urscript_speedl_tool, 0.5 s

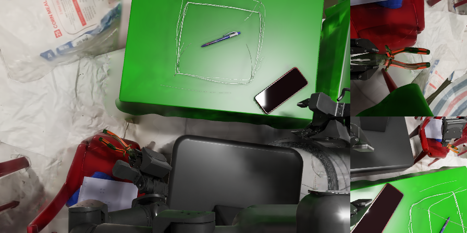R 385 1033 52, -54 84 2, 28 16 95, 84. L -149 1224 -74, -40 80 45, 52 -21 83, 24. Camera 1165, 0 100 6, 100 0 0

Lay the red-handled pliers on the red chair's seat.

speedl(in_tool([0.000, 0.000, 0.000, 0.00, 0.00, 0.00]), a=5) # right
rq_move(48) # right
speedl(in_tool([0.006, -0.089, 0.073, 0.16, 0.03, -0.22]), a=5) # left
rq_move(255) # left
